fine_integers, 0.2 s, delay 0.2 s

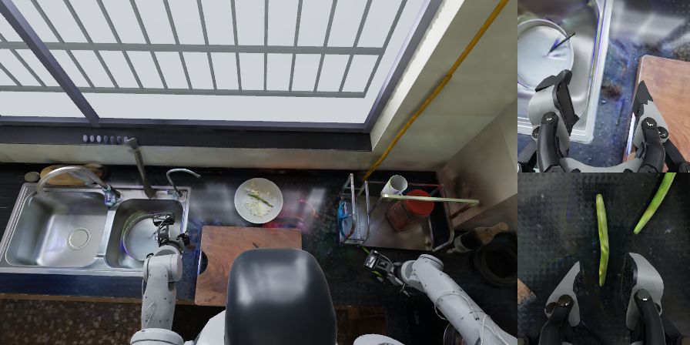R 283 -442 225, 14 23 -96, 86 -51 0, 38. L 385 329 340, 64 10 -76, 15 -99 0, 59. Camera 70 14 1516, 44 2 -90, 3 -100 -1
28326,-44158,22505,-25892,-14836,-3627,3773,38535,32943,34026,-28922,-2199,-10604,5905

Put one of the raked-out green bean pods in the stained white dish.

28533,-43790,20508,-25926,-14809,-3587,3798,38527,32950,34018,-28926,-2202,-10608,5993
